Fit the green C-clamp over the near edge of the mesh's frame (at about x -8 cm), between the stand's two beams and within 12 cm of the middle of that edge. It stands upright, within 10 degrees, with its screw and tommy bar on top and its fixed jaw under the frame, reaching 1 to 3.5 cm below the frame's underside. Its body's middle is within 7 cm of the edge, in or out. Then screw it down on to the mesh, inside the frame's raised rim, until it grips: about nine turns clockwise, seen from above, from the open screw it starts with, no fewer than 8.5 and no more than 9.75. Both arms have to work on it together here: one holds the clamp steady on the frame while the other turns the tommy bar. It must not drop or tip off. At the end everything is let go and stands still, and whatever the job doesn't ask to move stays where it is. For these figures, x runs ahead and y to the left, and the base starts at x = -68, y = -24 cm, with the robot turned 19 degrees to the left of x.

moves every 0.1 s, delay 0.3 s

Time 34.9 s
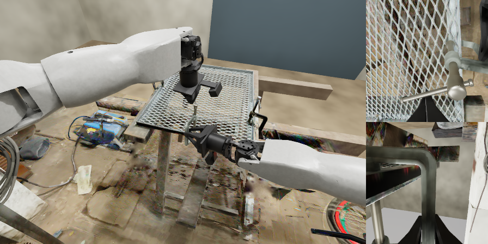C543 R507616364419518556443500418014e645588282 L514599384508598516455518412000e421549311 E500544

L478500465
L458500478
L451500503
L452500523
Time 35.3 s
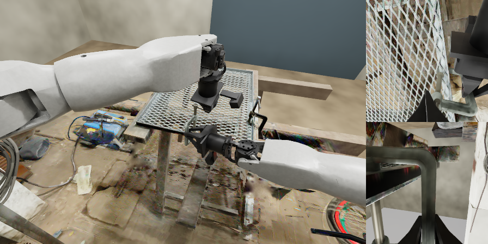C543 R507616364419518556443500418014e645589282 L525599370509598517453520414000e423549312 E500544

L473500539
L492500546
L519500538
L541499525
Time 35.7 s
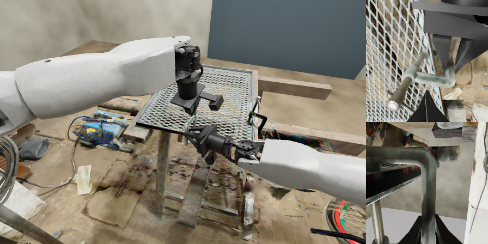C543 R507616364419518556443500418014e645589282 L509599371509598516453519414000e413549307 E500544

L549499499
L548499480
L525500463
L506500457
